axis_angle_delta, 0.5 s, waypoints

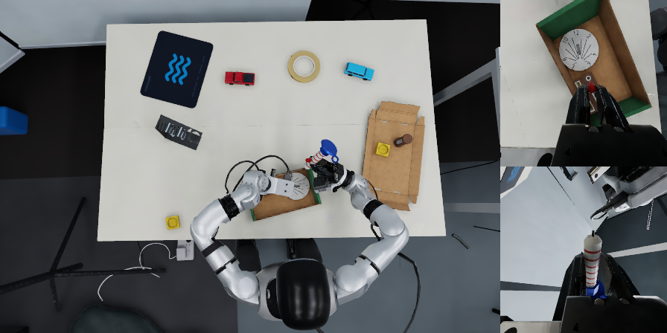R 339 -79 213, 41 83 38, -81 15 56, 22. L 275 31 94, -8 -39 -92, -97 24 -2, 11. Camera 224 109 1222, 11 0 -99, -4 -100 0

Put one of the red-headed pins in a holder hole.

right position: 0.1 -0.1 0.0; rotation: 0.36 0.33 -0.87 0.2; gripper: 0.0
left position: -0.5 0.7 -2.2; rotation: 0.97 -0.15 -0.21 6.6; gripper: 0.0
